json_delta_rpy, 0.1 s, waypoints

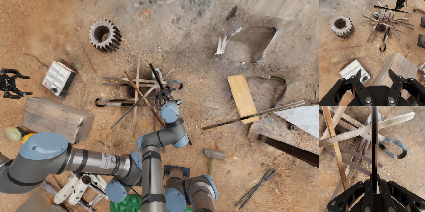R 467 -89 65, 12 7 -99, 50 -87 -1, 18. L 519 628 311, 1 -35 -94, -93 -36 12, 87. Camera 464 -166 956, -1 16 -99, 6 -98 -16

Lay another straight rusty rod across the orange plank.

{"right": {"position": {"x": 0.3, "y": 0.9, "z": 77.3}, "rotation": {"roll": 0.0, "pitch": -0.3, "yaw": 0.0}, "grip": 0.00}, "left": {"position": {"x": 0.1, "y": -0.1, "z": 0.5}, "rotation": {"roll": 0.3, "pitch": -0.2, "yaw": 0.3}}}
